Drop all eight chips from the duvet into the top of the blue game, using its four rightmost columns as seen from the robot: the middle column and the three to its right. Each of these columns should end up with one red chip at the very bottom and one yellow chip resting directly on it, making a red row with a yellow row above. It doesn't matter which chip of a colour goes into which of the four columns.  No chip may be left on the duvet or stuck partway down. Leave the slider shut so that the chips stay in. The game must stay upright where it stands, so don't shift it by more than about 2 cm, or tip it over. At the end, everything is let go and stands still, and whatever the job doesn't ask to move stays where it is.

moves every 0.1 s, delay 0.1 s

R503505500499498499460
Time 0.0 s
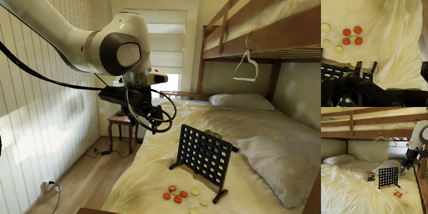C516 R489561376510597522415497553088e423460265

R507510500497495499460
R512517501494489497461
R517521501491484495471
R522523503489479494480
R525522505488477493490
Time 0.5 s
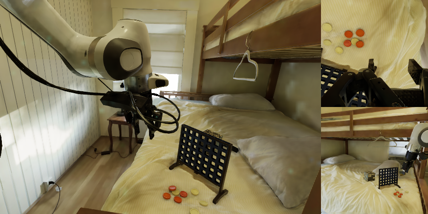C516 R490566375511598517410502544051e426459269

R526522506488475493500
R527522507487475493500
R527522507487475493500
R527521507487475492500
R526521507487474492500
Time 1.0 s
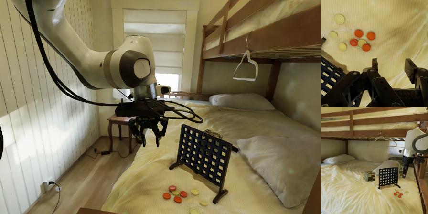C516 R496575375515599505402514515046e432458279

R526521507487474493500
R525521507487474493500
R525521508487475493500
R525522509487475493500
R525522509487474493500
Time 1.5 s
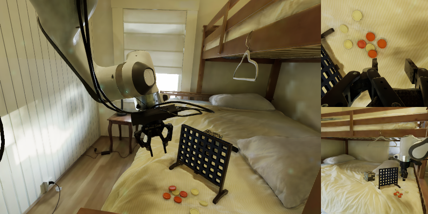C516 R503583375524597495404522481046e438459289

R524522510487474493500
R523522510487474493500
R523522511487474493500
R522522511487474493500
R522522511487474493500
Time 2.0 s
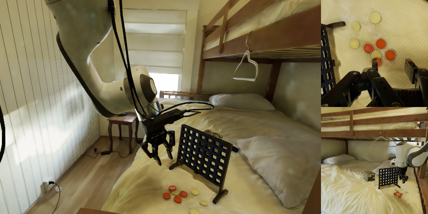C516 R509592375535593487417524449046e444461299

R522523511487474493500
R521523511487475493500
R521523512487475494500
R520523512487475494500
R520523513487474494500
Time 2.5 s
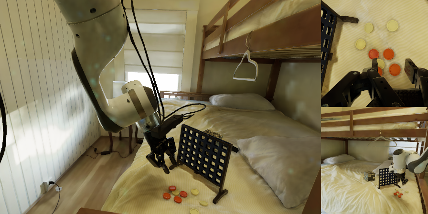C516 R516601376547587484439519423046e449465307

R520523512488474494500
R520524512488474494500
R520524511487474494500
R519524511487475493500
R518524512487475493500
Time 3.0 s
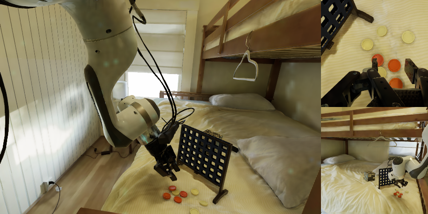C516 R521609377558580487468508406046e454469315

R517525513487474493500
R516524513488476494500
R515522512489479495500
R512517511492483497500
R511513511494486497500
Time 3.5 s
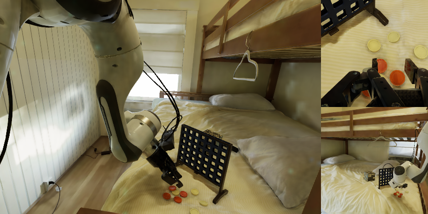C516 R526618379567573492495494400046e458474322

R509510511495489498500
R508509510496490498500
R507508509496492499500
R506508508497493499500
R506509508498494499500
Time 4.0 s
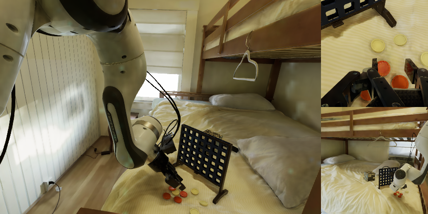C516 R528622380570571495506488401046e459477325

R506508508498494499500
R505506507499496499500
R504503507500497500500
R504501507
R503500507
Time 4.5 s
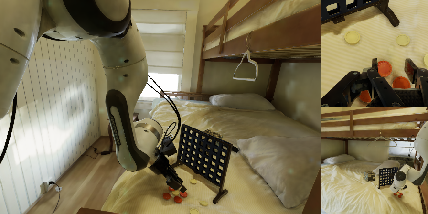C516 R529624380571571496509485401046e460479327

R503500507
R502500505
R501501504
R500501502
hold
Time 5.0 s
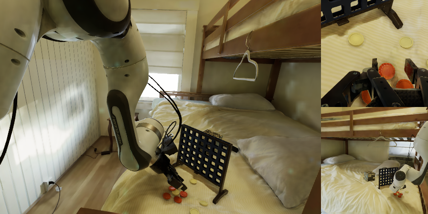C516 R530624382571571498511486402046e460479328

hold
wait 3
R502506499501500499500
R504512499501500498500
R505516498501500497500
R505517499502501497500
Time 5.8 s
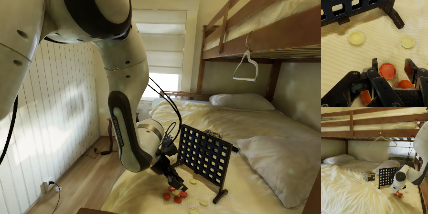C516 R531626381571570499512486402046e461480329

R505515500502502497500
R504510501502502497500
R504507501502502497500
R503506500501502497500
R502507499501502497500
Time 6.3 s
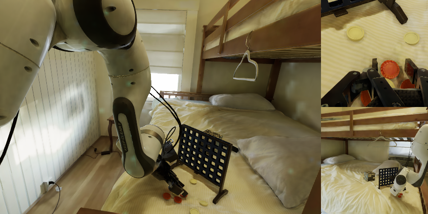C516 R531631381572570499512486402046e462484332

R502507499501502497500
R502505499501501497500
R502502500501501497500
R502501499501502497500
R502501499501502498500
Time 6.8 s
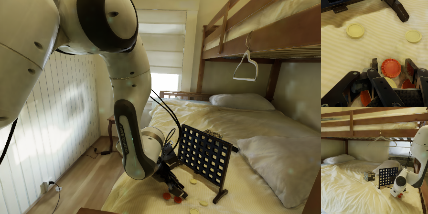C516 R531633381572569499513486402046e463485333

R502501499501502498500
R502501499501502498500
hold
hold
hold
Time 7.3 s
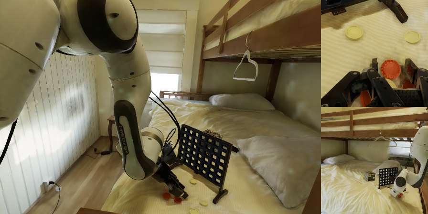C516 R532633381573568499511487402046e463486333

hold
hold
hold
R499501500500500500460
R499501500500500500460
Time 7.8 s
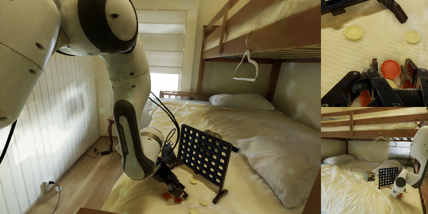C516 R532633381573568499510487401044e463486333

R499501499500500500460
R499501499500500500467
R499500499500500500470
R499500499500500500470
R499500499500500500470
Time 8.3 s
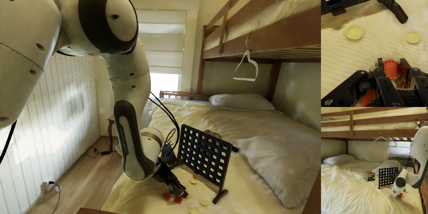C516 R532633381574568499510487401030e463486333

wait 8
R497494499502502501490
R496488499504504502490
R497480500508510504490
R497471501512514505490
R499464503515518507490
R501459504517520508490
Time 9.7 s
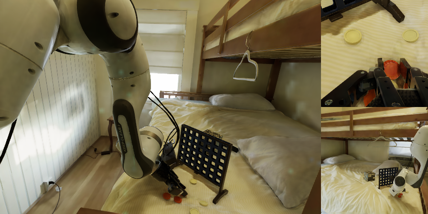C516 R532632381573568498504492400030e463485333

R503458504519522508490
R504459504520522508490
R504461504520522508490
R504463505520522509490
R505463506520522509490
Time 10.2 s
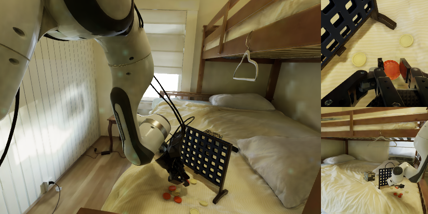C516 R534620384566575495475515404030e462479325

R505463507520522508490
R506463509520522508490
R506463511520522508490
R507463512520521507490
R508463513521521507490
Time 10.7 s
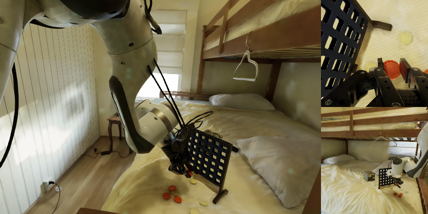C516 R537611385558582495448532421030e461474319

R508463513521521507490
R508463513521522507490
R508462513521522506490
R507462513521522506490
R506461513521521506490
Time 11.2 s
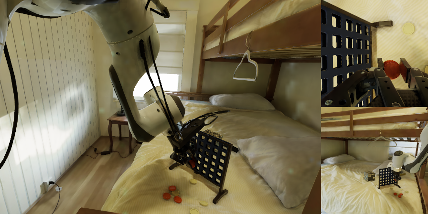C516 R539603388551586499428542444030e461471315

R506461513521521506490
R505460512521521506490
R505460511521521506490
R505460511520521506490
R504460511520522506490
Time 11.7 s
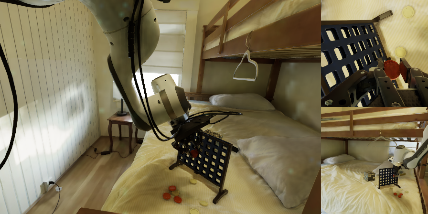C516 R541593392545589507413545480030e459469310

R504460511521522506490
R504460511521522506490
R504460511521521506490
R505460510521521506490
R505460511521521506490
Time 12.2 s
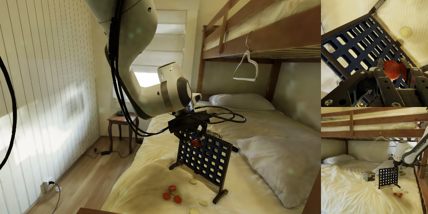C516 R542583396541590516409539515030e456466306

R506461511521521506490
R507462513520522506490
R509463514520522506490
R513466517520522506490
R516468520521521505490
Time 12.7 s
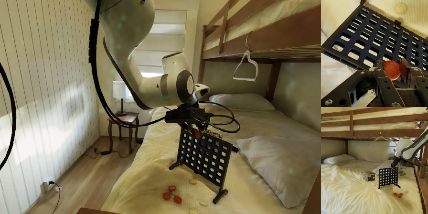C516 R544574400540588525415525547030e455465304

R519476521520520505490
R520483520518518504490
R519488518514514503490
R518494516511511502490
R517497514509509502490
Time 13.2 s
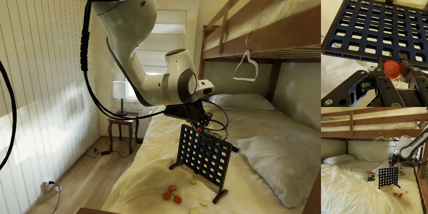C516 R548570405541585532428509569030e456466305

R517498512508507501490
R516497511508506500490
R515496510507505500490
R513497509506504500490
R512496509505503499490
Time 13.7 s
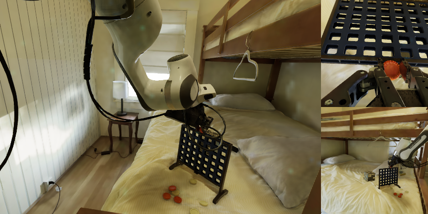C516 R550573407542584534433502574030e458467307

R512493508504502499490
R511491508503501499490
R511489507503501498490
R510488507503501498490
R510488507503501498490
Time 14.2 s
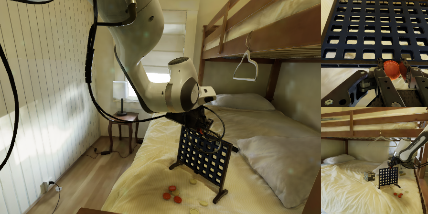C516 R550575407541584535435501576030e459468308

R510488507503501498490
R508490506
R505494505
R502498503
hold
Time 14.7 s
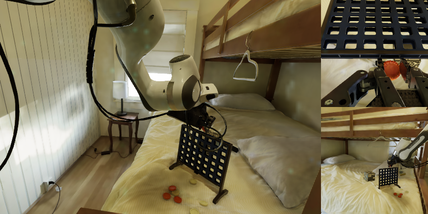C516 R553572409543582537436500576030e459468309

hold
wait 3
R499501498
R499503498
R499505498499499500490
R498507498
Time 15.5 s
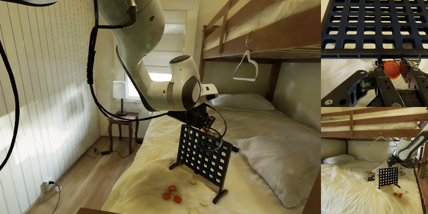C516 R553572409543582537436500577030e459468309

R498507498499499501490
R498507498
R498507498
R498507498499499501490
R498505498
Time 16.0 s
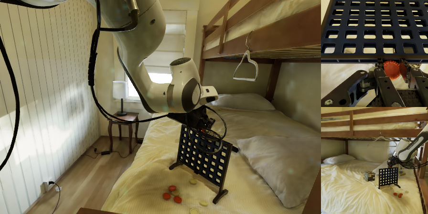C516 R553575409542583536435500576030e460469310

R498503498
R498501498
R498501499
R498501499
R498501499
